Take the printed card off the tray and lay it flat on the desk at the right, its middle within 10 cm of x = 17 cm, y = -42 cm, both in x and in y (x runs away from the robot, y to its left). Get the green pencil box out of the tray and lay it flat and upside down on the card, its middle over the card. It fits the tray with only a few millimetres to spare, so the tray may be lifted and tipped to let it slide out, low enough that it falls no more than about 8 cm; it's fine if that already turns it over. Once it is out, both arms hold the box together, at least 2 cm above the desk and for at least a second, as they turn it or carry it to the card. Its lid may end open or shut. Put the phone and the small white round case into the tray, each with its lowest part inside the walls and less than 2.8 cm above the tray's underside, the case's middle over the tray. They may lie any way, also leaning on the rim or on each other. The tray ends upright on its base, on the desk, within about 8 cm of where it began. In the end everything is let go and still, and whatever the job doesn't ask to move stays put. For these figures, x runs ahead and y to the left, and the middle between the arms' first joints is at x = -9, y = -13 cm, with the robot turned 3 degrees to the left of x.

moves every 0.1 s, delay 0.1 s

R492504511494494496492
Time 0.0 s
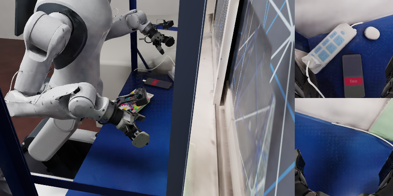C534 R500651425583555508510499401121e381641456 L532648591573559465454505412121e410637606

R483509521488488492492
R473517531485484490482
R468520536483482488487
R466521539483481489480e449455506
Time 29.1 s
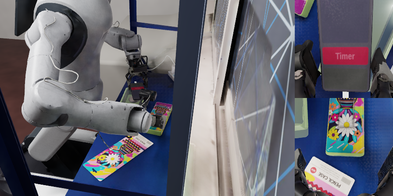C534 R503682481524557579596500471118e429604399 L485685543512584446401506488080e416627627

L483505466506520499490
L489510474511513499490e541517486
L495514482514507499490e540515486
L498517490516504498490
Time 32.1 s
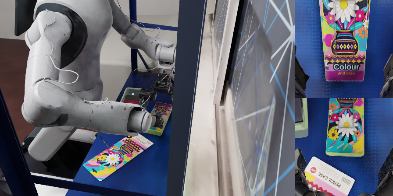C534 R503682481524557579596500471118e429605400 L513687511488591460405501533117e478630602

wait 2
R501508504 L500508501
R502516508 L499516501
R502526513 L498524501500501501500e504497501
R503532516 L497528499e507495501
R501529512 L501525503
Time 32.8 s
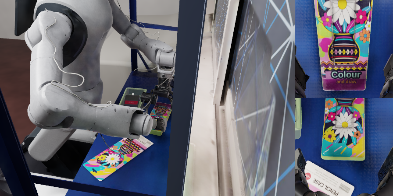C534 R505689484525557579596500470118e432609402 L513694510487590459406501533117e478630602

R499523507 L500519502
R499517502 L499513499
R498513501 L498510499e511491503
R499507500500500500460 L498505499500500501460e515487505
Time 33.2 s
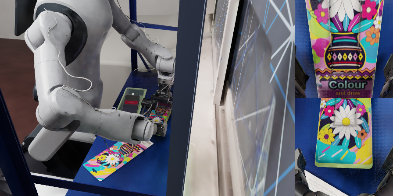C534 R505697486524557579596500471118e435613405 L513701511487591460406501533117e479630601

R499502500500500500460 L502502503501501500460
R499500501500500500469 L501500501500501500470
R498500501500499500479 L500500501500500500474
R498500501500499500479 L500500501500500500474
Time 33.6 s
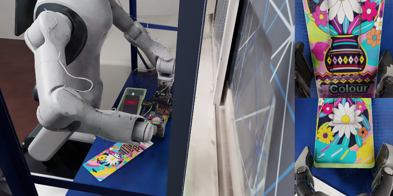C534 R505698486524557579595500470096e435614406 L513702511486591460406500533100e482627602

R498500501500499500479 L500500500500500500474
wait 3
R499492501 L500492500
R499483501 L500483500
R498472497501501500490 L500471496
R496465493501502500490 L499464491499502499490e515484505
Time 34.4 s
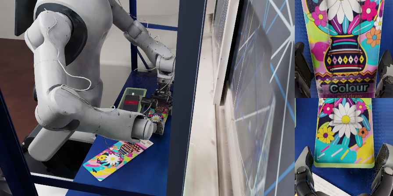C534 R504694486523557579596500471096e433612404 L512698511485591461406499534100e483626603

R485474480500506500490 L492473478499505499490e517486493
R476485471500508499490 L485484468500507498490
R468496465500509501490 L478493462500508499490
R468500465500509501490 L477496461499509500490
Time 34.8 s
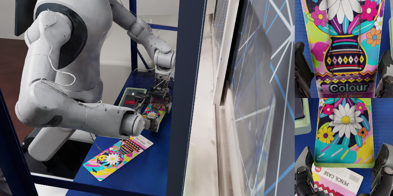C534 R497685479530556577593499464096e424603398 L507690503483591462409500540100e487623599

R468501464500509501490 L477497461499509500490
R467501465500509501490 L477497461499508499490e508496468
R467501465500510501490 L476497461499509499490e508493466
R467501465500510501490 L477497461499509500490
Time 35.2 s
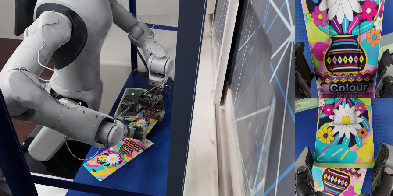C534 R483685464540556573588500452096e410591394 L496690486478591464415500553099e489623585

R468501465499509501490 L476497460499508500490
R468501465499509501490 L476497460499508500490
R468501465499509501490 L476497460499509500490e500489459
R468502465499509501490 L476497460499509500490e500486458
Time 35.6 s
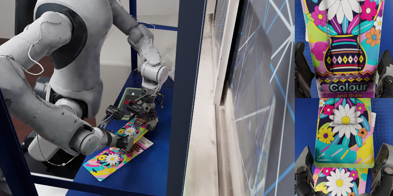C534 R472685452548556568582500442096e402583394 L487690473474591467421500562099e489622571

R469503467499509500490 L477498461500508499490
R469505468499509501490 L477499462500508500490
R477515476499506501490e504498499 L483509471499505500490
R486524484499504501490e510511498 L489518481499503500490
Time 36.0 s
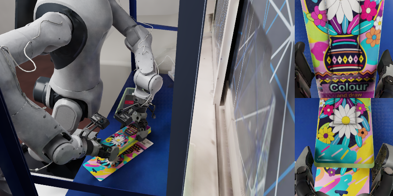C534 R461686440555556562575500433096e399577395 L478691459471591470429500571099e487617555

R492527494 L494523492e495492483
R496526498 L498522496e499492488
R501518500 L503515498
R501513500 L501510499
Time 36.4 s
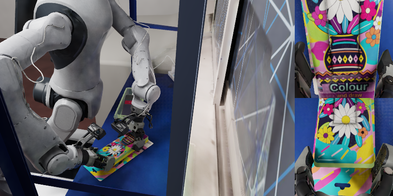C534 R458696437556557560573500432096e402582394 L476700456470591471431500572099e484616548

R500507500 L500504498
R500503500 L500501498
hold
hold
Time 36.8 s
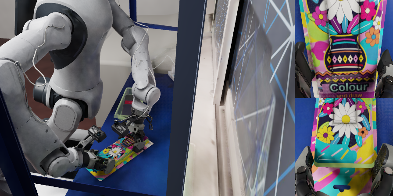C534 R458698437556557560573500432096e402584394 L476701456470591471431500572099e483615547

hold
R500501500500500500526 L500501499499499500523
R500501500500500500526 L500501499499499500523
R500500499500500500520 L499500500500500500518
R501500498 L499499499
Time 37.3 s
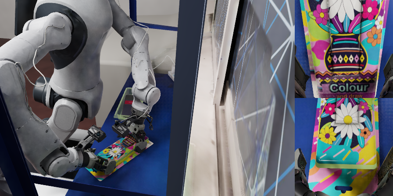C534 R458698438556556561573501432119e402584394 L477701456470591470430501572118e484615548

R501492498 L499491499e508491500
R501485498 L500484499e513488503
R500472496 L507472505
R499462495 L509464508
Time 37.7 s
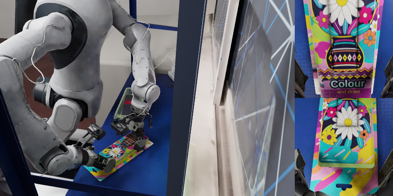C534 R457694438556556561573501432120e401581394 L476697456470591470430500572120e486613549

R498464493 L511465508
R497469492 L510470508
R498482495 L507484505
R501494497 L504494500e505492502
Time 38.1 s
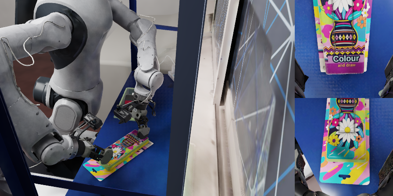C534 R456681435556557560573501432120e398569395 L480684459470591470430501572120e493609554

R502499500 Le503495499
R502499500
R502499500
R502499500
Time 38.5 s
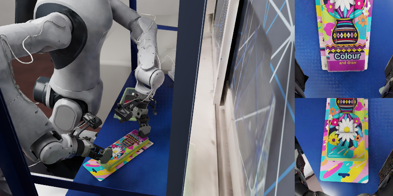C534 R456681435556557560573501432120e398568396 L480684459470591470430501572120e494607555

R501499500
hold
hold
hold
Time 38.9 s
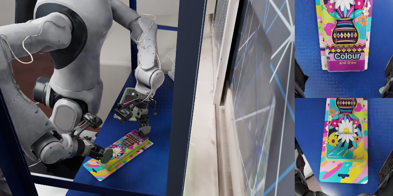C534 R456680436556557560573500432120e398568396 L480684459470591470430501572120e494607555

hold
hold
hold
hold
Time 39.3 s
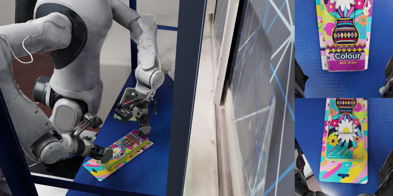C534 R456680435556557560573500432120e398568396 L480684459470591470430501572120e494607555

hold
hold
hold
hold
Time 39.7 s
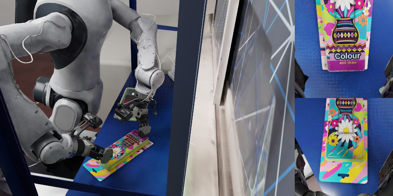C534 R456680435556557560573500432120e398568396 L480684459470591470430501572120e494607555

done
